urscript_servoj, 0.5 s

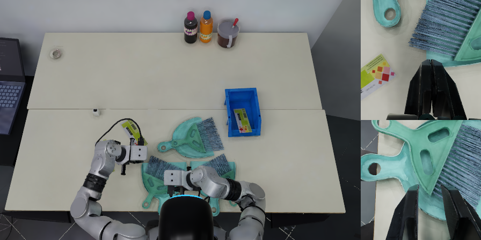R joints -52 -23 47 -33 15 82 46, 204 49 59, 0 58 -81, 100 2 1, 22. L joints -41 60 -27 6 -5 16 -80, 292 168 58, 7 -50 -87, -100 1 -8, 0. Camera -30 0 1117, 41 3 -91, 2 -100 -2
servoj([-0.9037, -0.4052, 0.8121, -0.5673, 0.2588, 1.4291, 0.7995]) # right
rq_move(186) # right
servoj([-0.7208, 1.0394, -0.4664, 0.1118, -0.0811, 0.2756, -1.3886]) # left
rq_move(255) # left

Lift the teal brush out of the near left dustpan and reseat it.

servoj([-1.1031, -0.2689, 0.9476, -0.2314, 0.3046, 1.2468, 0.9624]) # right
servoj([-0.9510, 0.9910, -0.7073, 0.3290, -0.0835, 0.0777, -1.5082]) # left
